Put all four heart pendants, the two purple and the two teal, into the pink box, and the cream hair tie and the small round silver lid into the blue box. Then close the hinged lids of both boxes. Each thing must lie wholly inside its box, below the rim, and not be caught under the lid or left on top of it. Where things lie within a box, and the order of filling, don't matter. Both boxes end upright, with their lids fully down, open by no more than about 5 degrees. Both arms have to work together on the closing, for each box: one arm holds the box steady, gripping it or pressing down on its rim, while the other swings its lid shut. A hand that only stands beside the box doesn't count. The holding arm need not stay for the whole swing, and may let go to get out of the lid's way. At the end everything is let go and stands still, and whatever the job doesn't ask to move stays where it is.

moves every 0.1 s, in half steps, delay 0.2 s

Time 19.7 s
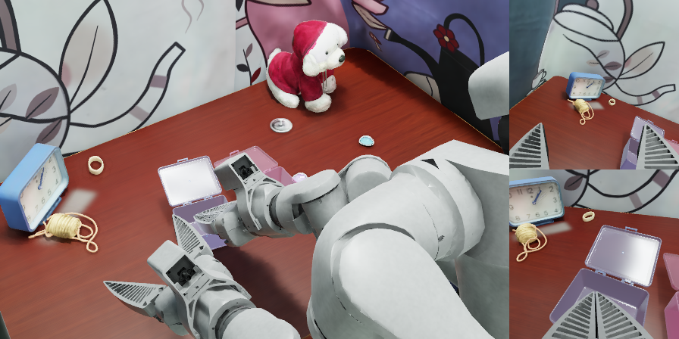C542 R472746482445564553569499573000e591708406 L457711433446535577570467564119e565671309 E500542

R498496503
R499496504
R499496504
R498498503
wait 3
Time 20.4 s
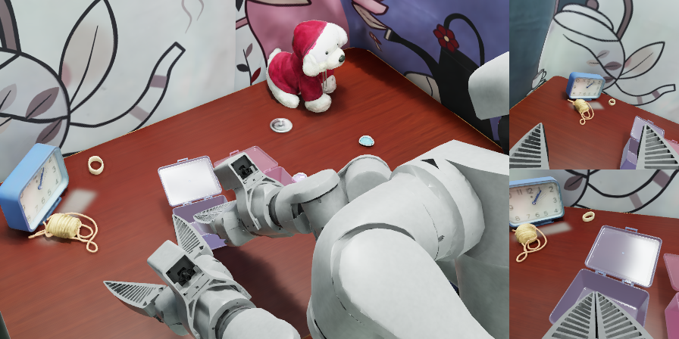C542 R471746482444564553569499573000e591708406 L457711433446535577570467564119e565671309 E500542

hold
R500500500500500500520
R500500500500500500520
R500500500500500500515
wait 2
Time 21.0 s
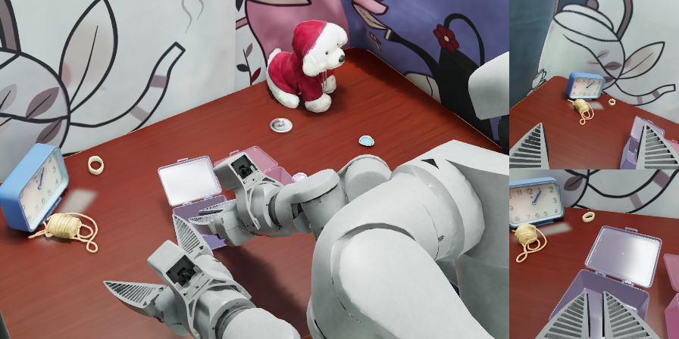C542 R471746483444564553569500573019e591708406 L457711433446535577570467564119e565671309 E500542

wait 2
R505474496505500503500
R510450493509502509500
R527448514512506511500
R543456540514508512500
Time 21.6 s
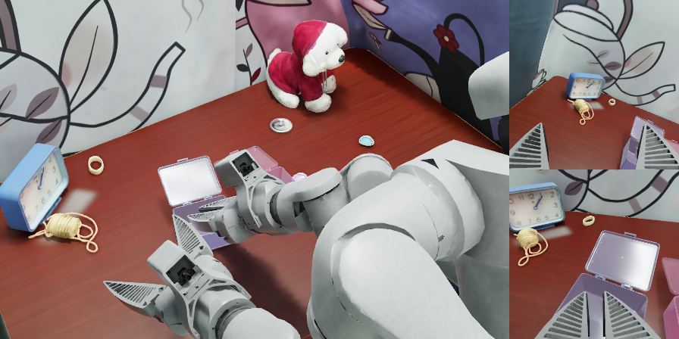C542 R472740482442561555569500573019e593708406 L457711433446535577570467564119e565671309 E500542

R548478556511510508500
R548500563508510503500
R542506562504510501500e517502500
R542504562503510502500e511500498
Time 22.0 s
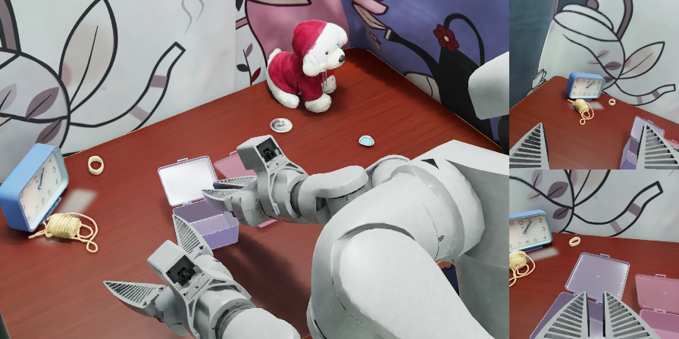C542 R478735491442553562573500569019e600710406 L457711433446535577570467564119e565671309 E500542

R542504559502510501500
R542504559503510500500
R541502560502510501500
R539500562502510501500
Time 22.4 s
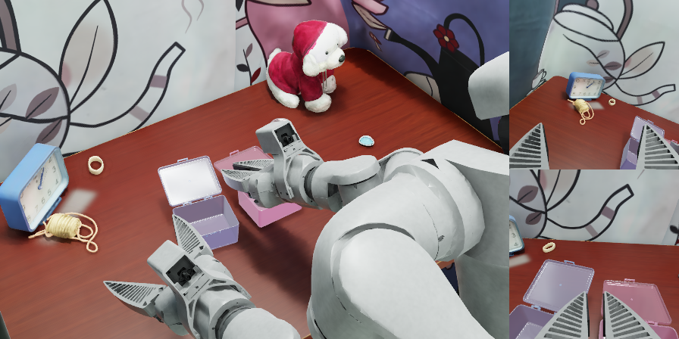C542 R486735503446551567577500563019e602710407 L457711433446535577570467564119e565671309 E500542

R538502557500508500500
R536502557500508500500
R536502560500510500500
R536502557500510500500
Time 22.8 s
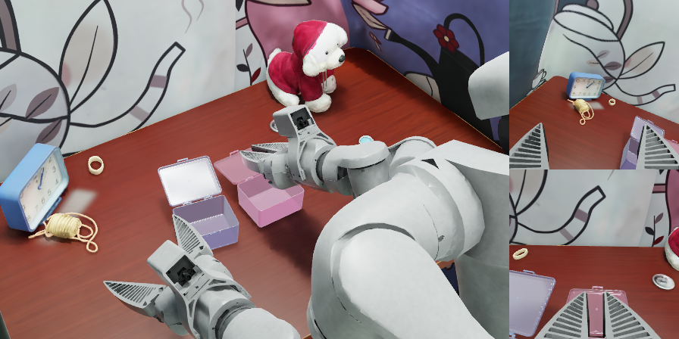C542 R495735516450550571582500558019e602711410 L457711433446535577570467564119e565671309 E500542

R534506559497508498500
R534512559495508497500
R533512557493508495500
R531516554492508494500
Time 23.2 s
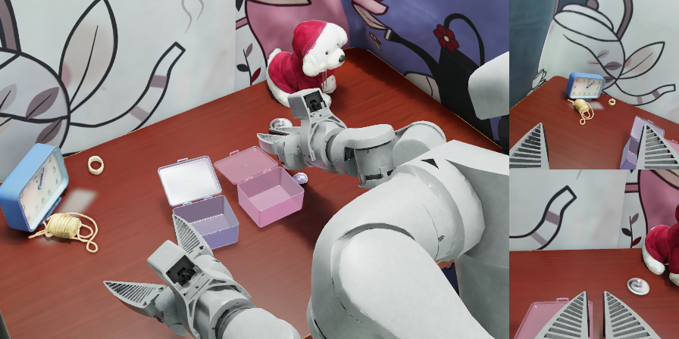C542 R503736529456552573586500552019e600712414 L457711433446535577570467564119e565671309 E500542

R525516547492508494500
R521514539493506495500
R517512532494504498500
R511508520
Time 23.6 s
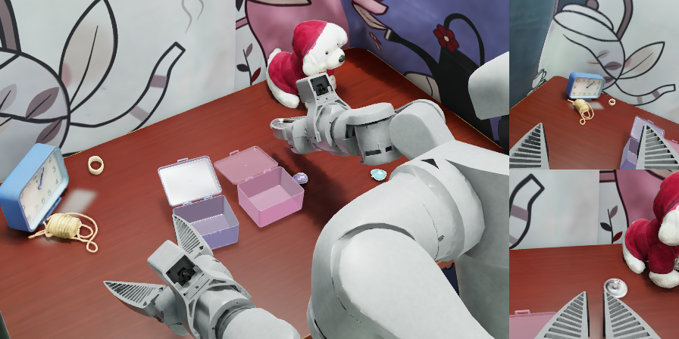C542 R509740540462557573589499546019e594712420 L457711433446535577570467564119e565671309 E500542

R508508516497502498500
R510508514497504498500
R510506514
R507506510497502498500e501502520
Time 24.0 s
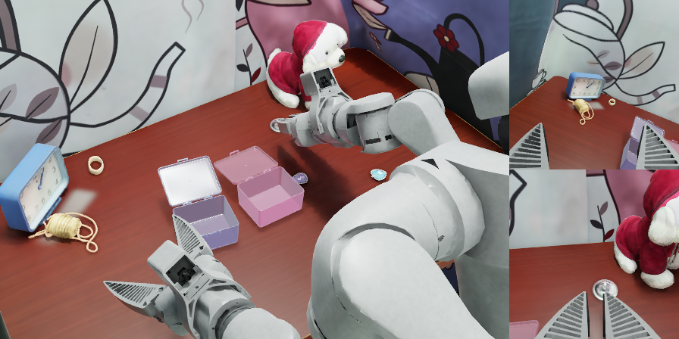C542 R512741545464559572590499544019e592711423 L457711433446535577570467564119e565671309 E500542

R506506509e502502521
R510504514
R509506511500502497500
R507504507
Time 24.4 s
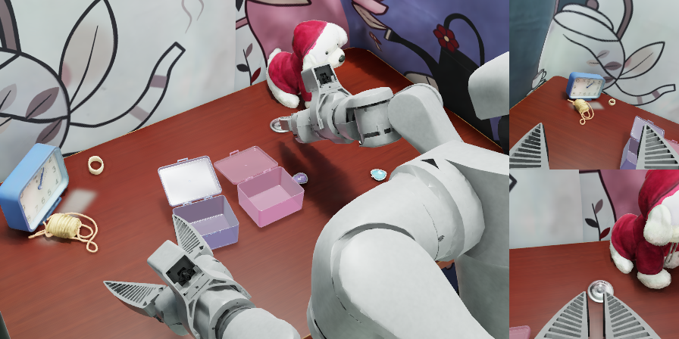C542 R513742547466561572590500543019e591711426 L457711433446535577570467564119e565671309 E500542

R507504507
R505504503
hold
hold
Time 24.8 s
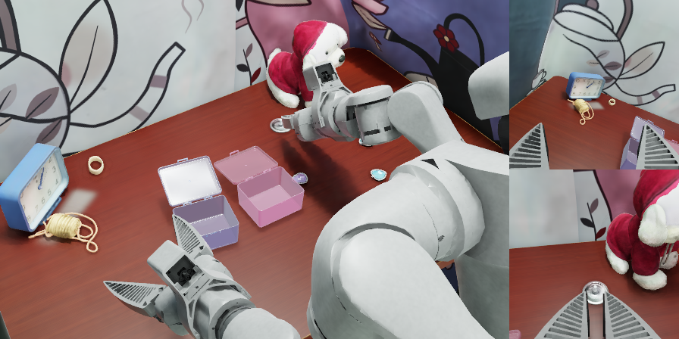C542 R514743549467561572591499542019e591711428 L457711433446535577570467564119e565671309 E500542

hold
R492508519497500498509
R486514534495500497509
R486506527496500499505
R488506521
R488512521497500498500
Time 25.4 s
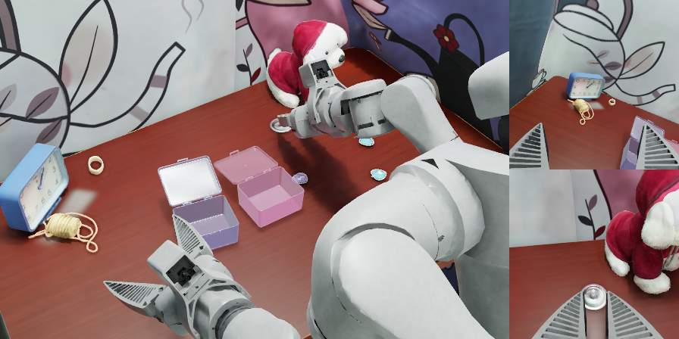C542 R513745553468563571591499542026e588710431 L457711433446535577570467564119e565671309 E500542

R491510523
R494502515e503500524
R497506510e512502518
R499508512
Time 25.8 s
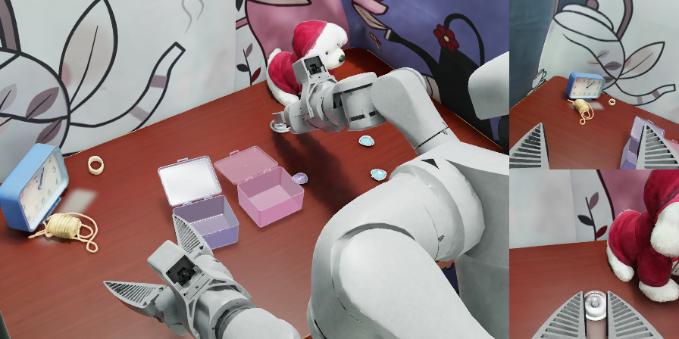C542 R511747556468565569591499542027e585709436 L457711433446535577570467564119e565671309 E500542

R495508507
R493504503
R493504503
R493506503
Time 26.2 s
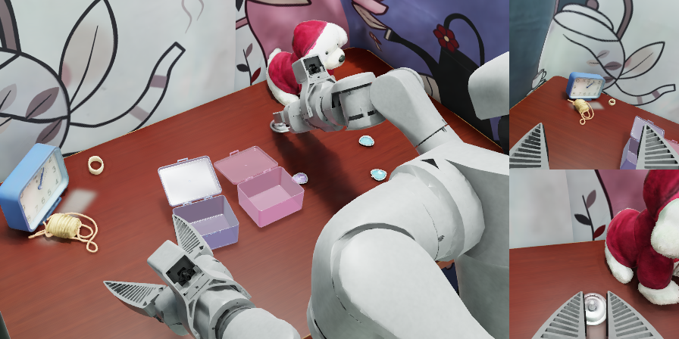C542 R511748558469565570591499542027e587710438 L457711433446535577570467564119e565671309 E500542

R495508504e514502512
R495508504e514502512
R499504504
hold
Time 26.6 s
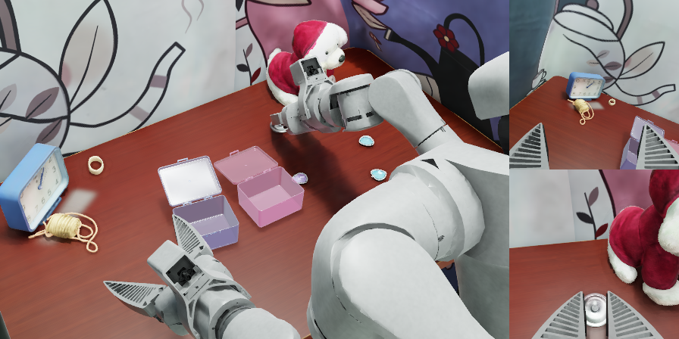C542 R510750559468565569591499542027e588710439 L457711433446535577570467564119e565671309 E500542

hold
hold
hold
hold
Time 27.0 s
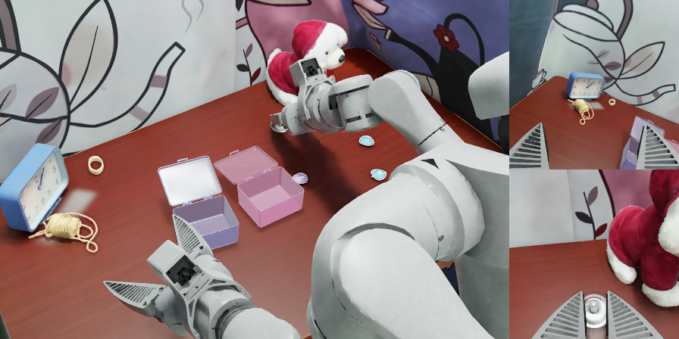C542 R510750559469565570591499542027e588710440 L457711433446535577570467564119e565671309 E500542

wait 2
R500500500500500500473
R500500500500500500473
R500500500500500500491
hold
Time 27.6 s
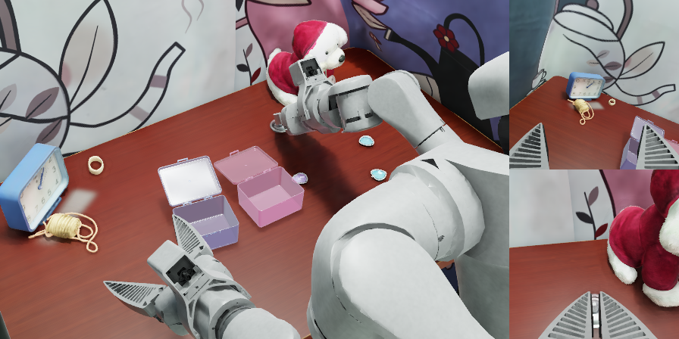C542 R510750559469564570591499542006e588710440 L457711433446535577570467564119e565671309 E500542

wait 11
R498476496503500502496
R495452489507498505496
R484452464511494505496
R478464445511492505496
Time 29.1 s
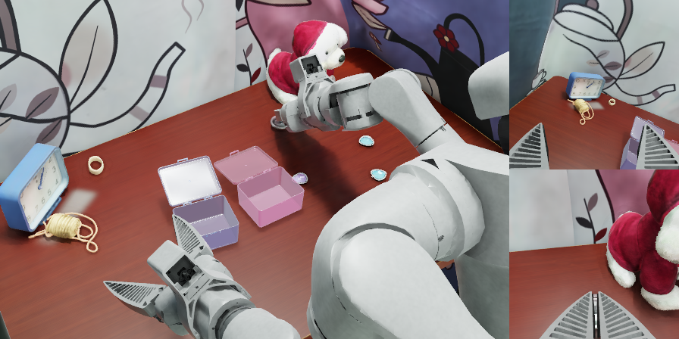C542 R510746559468563571591499542004e589710439 L457711433446535577570467564119e565671309 E500542

R484474450509494504496
R484476450509494504496
R480476445511494505496
R481476440511494505496
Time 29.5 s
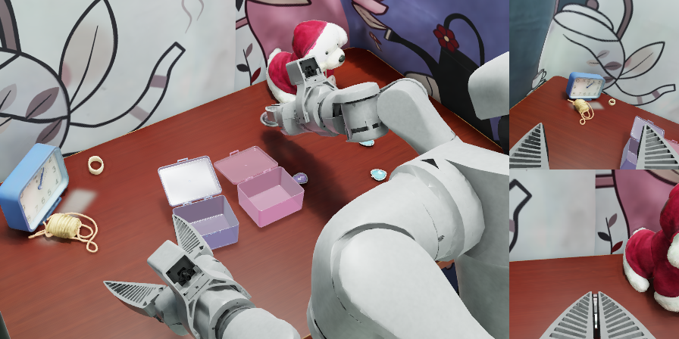C542 R504738549461556573588500547004e593712433 L457711433446535577570467564119e565671309 E500542

R492486463508496503496
R491492464506496502496
R481488450506494502496
R476488437503492502496
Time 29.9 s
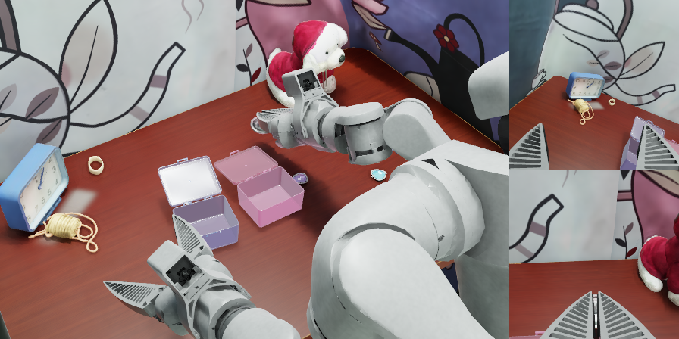C542 R499734539456550574586500551004e599713427 L457711433446535577570467564119e565671309 E500542

R489492463
R488498462503496500496
R479500446503494500496
R475500435500492500496e502496460
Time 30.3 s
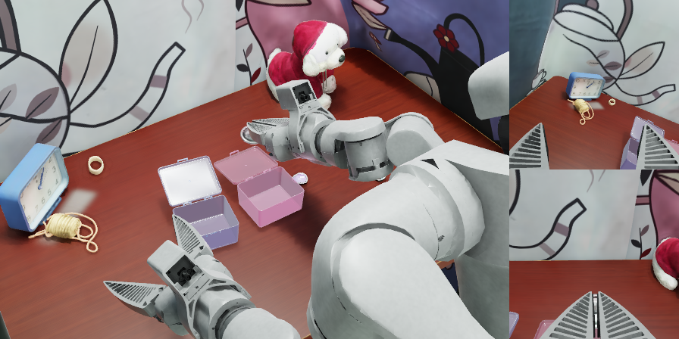C542 R494732528451548573583500556004e602713421 L457711433446535577570467564119e565671309 E500542

R488500465e495496469
R484502457498494499496
R477502442501492498496
R473502434500492500496
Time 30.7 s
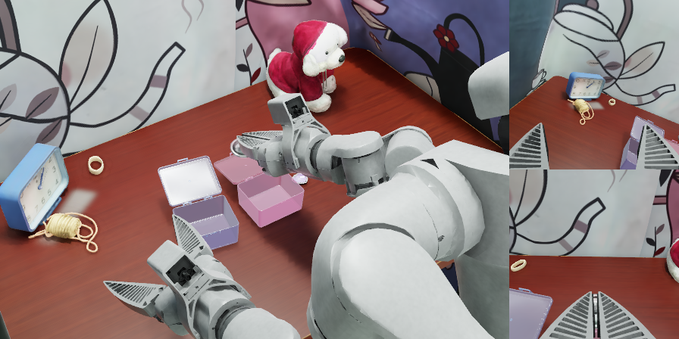C542 R489732517448548570580500560004e603712417 L457711433446535577570467564119e565671309 E500542

R487502464
R487502464498496499496e491494474
R478502448498494496496e486492468
R471506430496492495496
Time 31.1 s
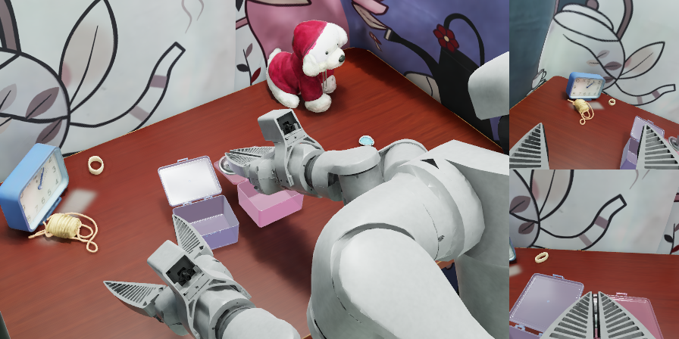C542 R485732508445548568577500563004e603712413 L457711433446535577570467564119e565671309 E500542

R486502461
R486506461498496496496
R479508446496492495496
R473510437495492494496
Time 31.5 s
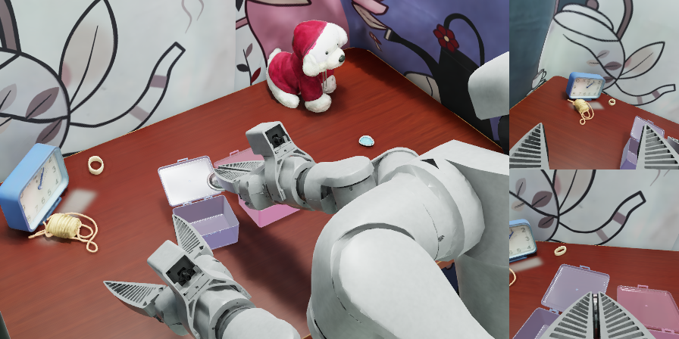C542 R480732496442551564574499567004e601711408 L457711433446535577570467564119e565671309 E500542

R487508464495496497496e484490474
R485514472495496497496e483490478
R483524468495494494496
R485522472495496494496
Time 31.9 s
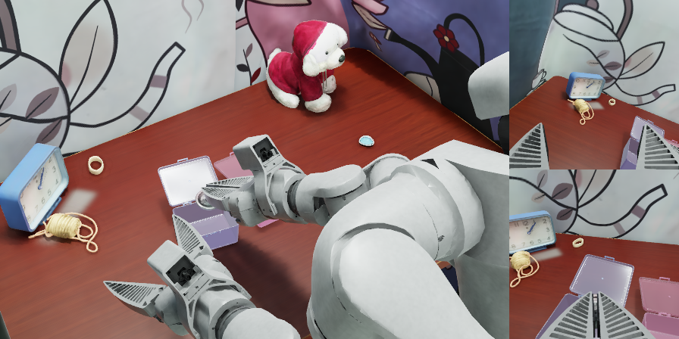C542 R476734487441554560571499571004e598709405 L457711433446535577570467564119e565671309 E500542

R494508488e493500503 Le500500500
R493514495496500495496
R492524497495500494496
R494516501e487498505 Le500500500
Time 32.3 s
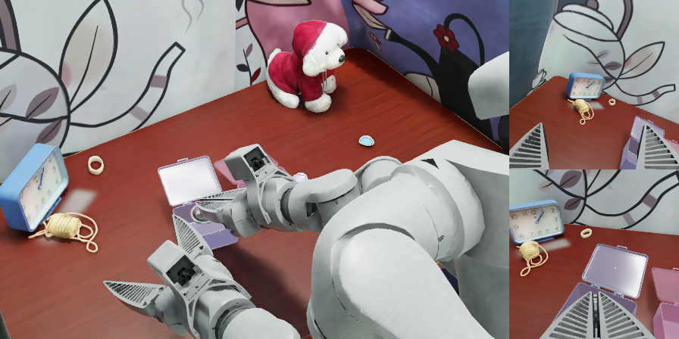C542 R473738482442559556569499572004e595708404 L457711433446535577570467564119e565671309 E500542

R498512503498500496496
R501508506
R501512506498500496496
R500514507
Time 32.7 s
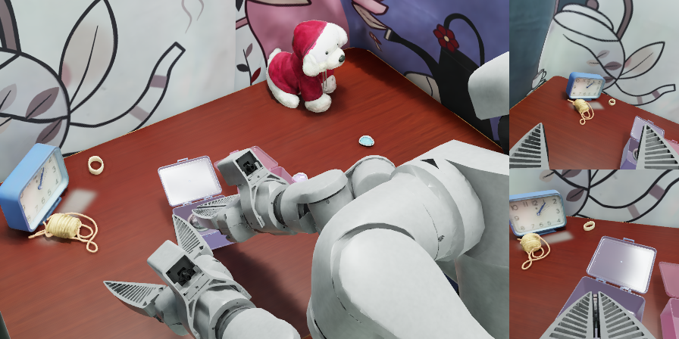C542 R472741482443561555569499573004e593708405 L457711433446535577570467564119e565671309 E500542

R498512506497502498496
R498512506
R498510506
R500510507497500498496
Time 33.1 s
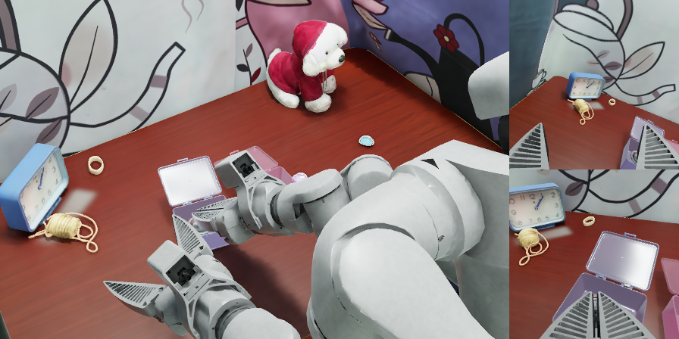C542 R472744482444563554569499573004e591708406 L457711433446535577570467564119e565671309 E500542

R500510507
R499506504
R500504503
R499500504
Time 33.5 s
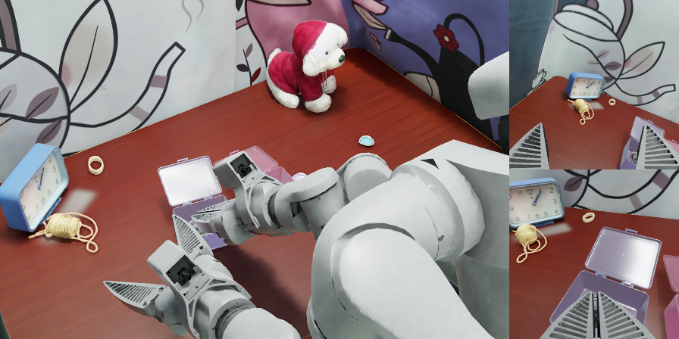C542 R471745482445564553569499573004e590708406 L457711433446535577570467564119e565671309 E500542

R502500504
R502500504
hold
hold
hold
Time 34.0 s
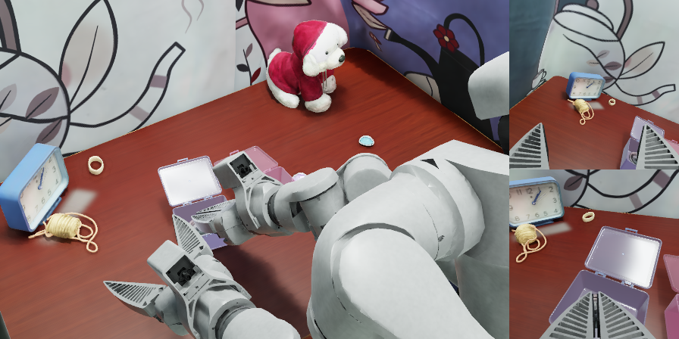C542 R471746483445564553569499573004e590708406 L457711433446535577570467564119e565671309 E500542

R500500500500500500516
R500500500500500500516
R500500500500500500513
hold
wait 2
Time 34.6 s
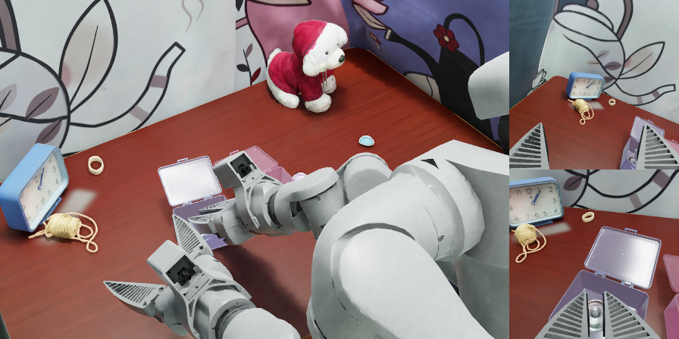C542 R471746483445564553569499573018e591708406 L457711433446535577570467564119e565671309 E500542

hold
R505474496505500503500
R509448491510500510500
R536452491509504509500
R562470495507506505500
R556484493503504502500
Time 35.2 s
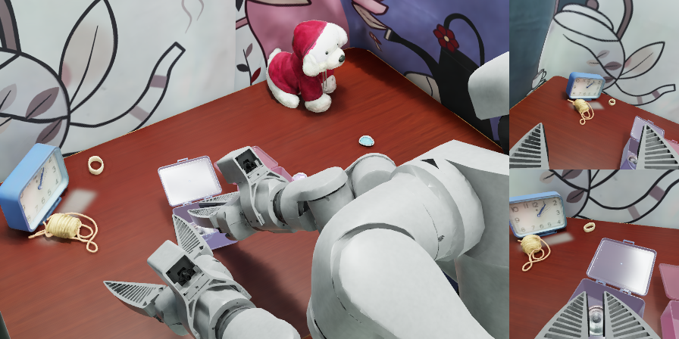C542 R473739482442560555569500572018e594708405 L457711433446535577570467564119e565671309 E500542

R559500493501506498500e541494470
R569510495498508496500e539490462
R576516493496506495500
R550514499496504495500
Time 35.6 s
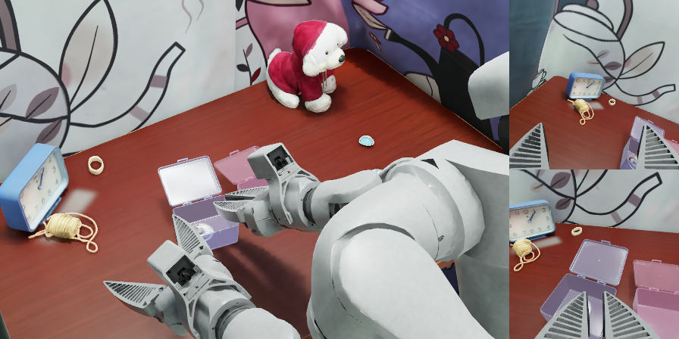C542 R484735482444558559572500569018e603708400 L457711433446535577570467564119e565671309 E500542

R550512499496504495500
R564512499498506496500
R577516495496506495500
R551512497498504496500e528484471
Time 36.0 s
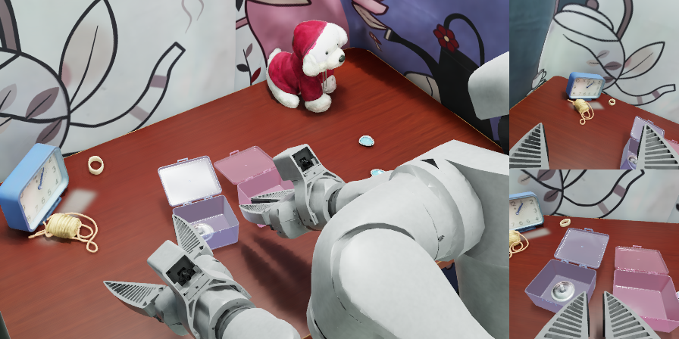C542 R495737481447560559574500567018e609707395 L457711434446535577570467564119e565671309 E500542

R551512494497504498500e526482467
R565514495495506497500
R579516499496508495500
R550512496498504496500
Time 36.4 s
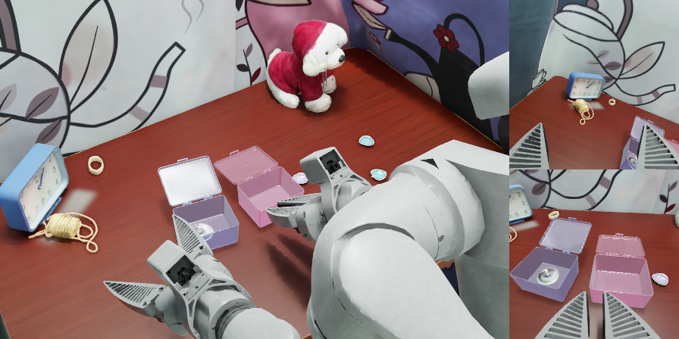C542 R507739481450562560577500564018e617704390 L457711434446535577570467564119e565671309 E500542

R548512495498504496500
R563510498496506495500
R577514495495508497500
R547512492495504497500
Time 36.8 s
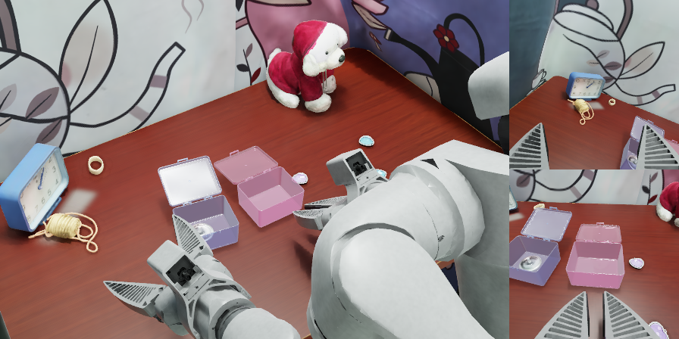C542 R518741482454565561579499561018e624701386 L457711434446535577570467564119e565671309 E500542

R546512491495504497500
R554510496497504498500
R555512495497504498500
R545510492497504498500
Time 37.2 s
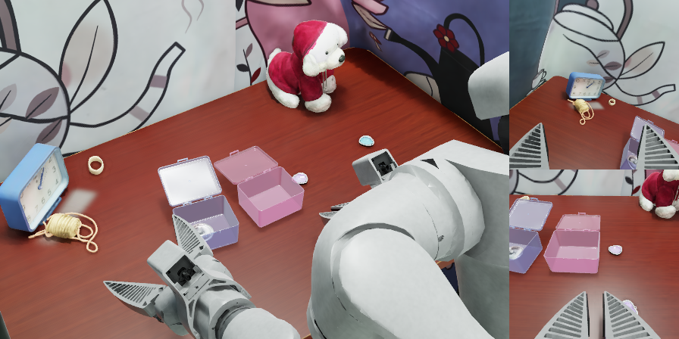C542 R531742482458567561582499557018e631696382 L457711434446535577570467564119e565671309 E500542

R529508494
R523506495497502498500
R522506496
R521506495
